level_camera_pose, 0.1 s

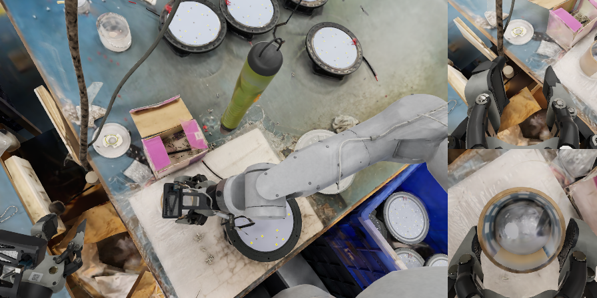R 28 709 79, -64 77 -1, -1 0 100, 91. L -176 589 22, 18 40 90, 98 0 -20, 39. Camera 748, 18 94 29, 98 -19 0
R507677270436577499499500600091 L456647255518540590598500480039

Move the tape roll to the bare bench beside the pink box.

R507677270436577499499500600084 L456647255518540590598500480038
